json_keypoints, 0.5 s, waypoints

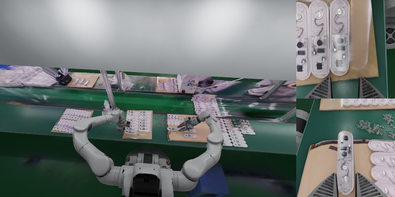R 526 -311 73, -2 58 -82, 100 3 -1, 34. L 472 280 32, 0 0 -100, -100 10 0, 49. Camera -99 -4 1255, 65 3 -76, 7 -100 2
{"right": {"points": [528.5, -380.6, 170.9, 499.1, -311.9, 73.3, 552.9, -310.4, 72.9]}, "left": {"points": [472.4, 279.6, 152.4, 437.8, 283.1, 32.6, 506.1, 276.3, 32.3]}}

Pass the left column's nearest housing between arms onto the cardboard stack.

{"right": {"points": [532.4, -391.6, 156.8, 507.1, -322.8, 59.2, 551.9, -321.5, 58.7]}, "left": {"points": [472.7, 279.5, 152.5, 438.3, 282.9, 32.6, 506.2, 276.2, 32.4]}}
